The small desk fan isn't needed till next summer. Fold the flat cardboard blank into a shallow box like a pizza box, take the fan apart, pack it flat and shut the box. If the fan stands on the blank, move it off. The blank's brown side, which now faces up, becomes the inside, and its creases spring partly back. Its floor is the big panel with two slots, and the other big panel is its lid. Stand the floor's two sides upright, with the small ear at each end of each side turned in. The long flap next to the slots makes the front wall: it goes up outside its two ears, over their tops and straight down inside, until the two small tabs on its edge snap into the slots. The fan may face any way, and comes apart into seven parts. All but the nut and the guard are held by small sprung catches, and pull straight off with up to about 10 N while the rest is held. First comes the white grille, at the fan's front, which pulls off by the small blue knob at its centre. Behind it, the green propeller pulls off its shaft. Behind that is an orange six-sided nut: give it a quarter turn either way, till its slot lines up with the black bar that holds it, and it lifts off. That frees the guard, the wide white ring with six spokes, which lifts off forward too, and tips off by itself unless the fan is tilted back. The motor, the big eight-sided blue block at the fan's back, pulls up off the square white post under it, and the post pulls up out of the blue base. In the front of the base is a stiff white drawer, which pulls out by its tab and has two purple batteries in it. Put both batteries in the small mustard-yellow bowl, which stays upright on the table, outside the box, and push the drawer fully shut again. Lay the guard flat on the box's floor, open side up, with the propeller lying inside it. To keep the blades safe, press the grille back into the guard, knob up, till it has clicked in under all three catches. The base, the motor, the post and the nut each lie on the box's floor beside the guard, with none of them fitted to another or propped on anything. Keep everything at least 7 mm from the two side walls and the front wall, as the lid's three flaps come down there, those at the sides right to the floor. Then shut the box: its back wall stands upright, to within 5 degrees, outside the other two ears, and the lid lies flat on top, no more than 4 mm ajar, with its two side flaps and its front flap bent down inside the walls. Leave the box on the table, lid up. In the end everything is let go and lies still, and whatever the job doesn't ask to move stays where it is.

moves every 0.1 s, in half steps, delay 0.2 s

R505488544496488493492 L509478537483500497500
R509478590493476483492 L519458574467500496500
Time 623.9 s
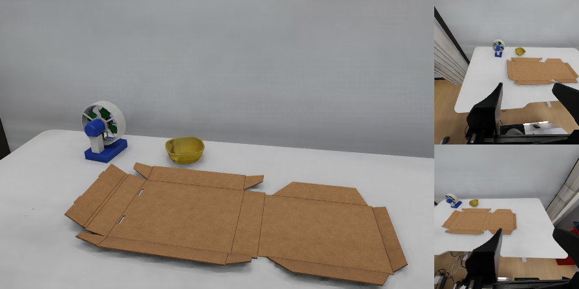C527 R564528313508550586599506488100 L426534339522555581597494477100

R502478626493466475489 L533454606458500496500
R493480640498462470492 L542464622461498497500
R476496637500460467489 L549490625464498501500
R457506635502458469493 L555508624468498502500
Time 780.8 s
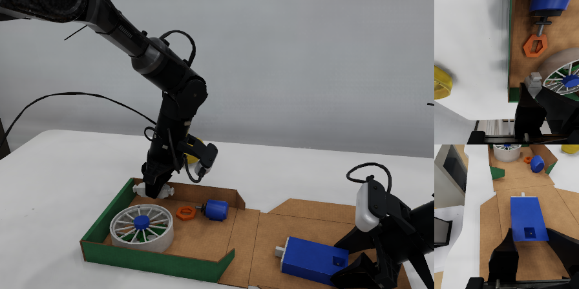C527 R546605353434571524534501594064 L470599393469595505481499402021

L505526505
L507522505
L507520505
L507512505
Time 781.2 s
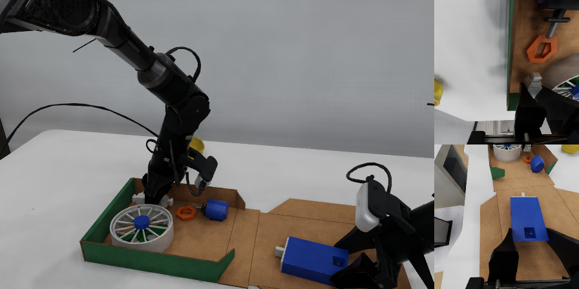C527 R546605353434571524534501594064 L469604392467594505482498402021

L507506503
L507502505
L507500505
L507500505
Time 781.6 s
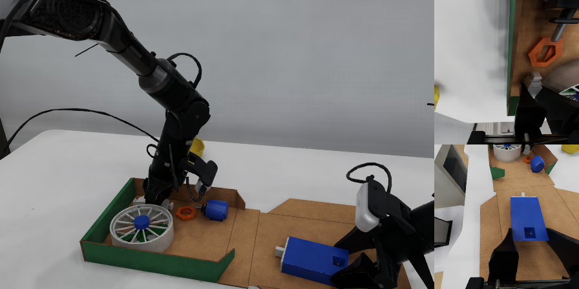C527 R546605353434571524534501594064 L469606392467594505482498402021

L507500505
L505500503
hold
hold
hold
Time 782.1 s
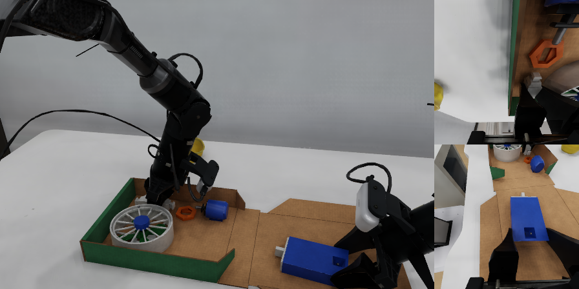C527 R546605353434571524534501594064 L470606393467594507481500402021

hold
L500500498498500500514
L500500498498500500510
L500500498498500500508
hold
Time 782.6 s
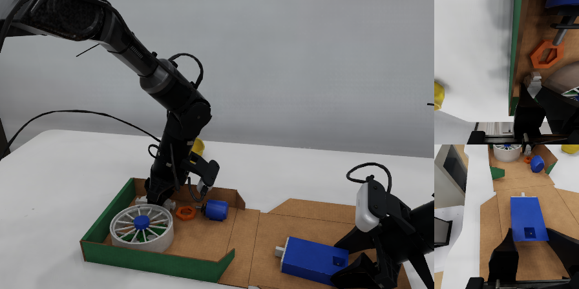C527 R546605353434571524534501594064 L470606393467594507481501402027

hold
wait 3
L500458498498500490500
L504416497496500478500
L526408485494502469500
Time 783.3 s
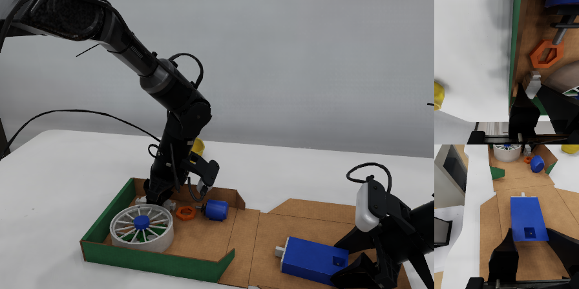C527 R546605353434571524534501594064 L470606393467594507480500402031

L548418474493504465500
L576456452491506465500
L600482438489508465500
L619496430491510463500
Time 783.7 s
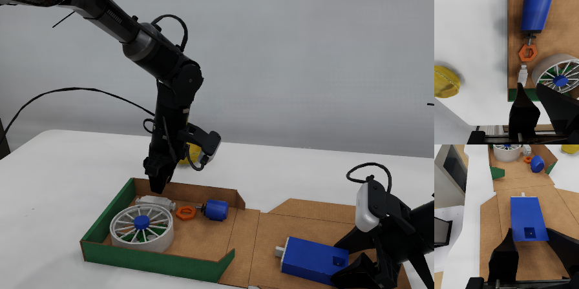C527 R546605353434571524534501594064 L475593391482598503479500402031

L625496431493510463500
L625496433493508463500
L624494435493508463500
L624496435493508463500
